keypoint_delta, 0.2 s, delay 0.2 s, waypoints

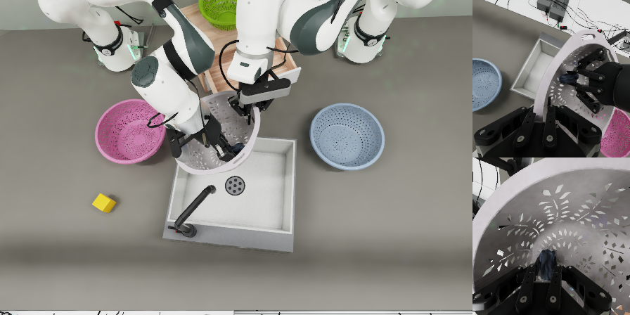R -41 762 288, 44 88 -17, -34 33 88, 33. L 17 722 378, -4 94 -35, -94 -15 -31, 16. Camera 1026, -3 94 34, 100 4 0

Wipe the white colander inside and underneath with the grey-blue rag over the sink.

R451531498486513534508490476 L502500500513501504484497495
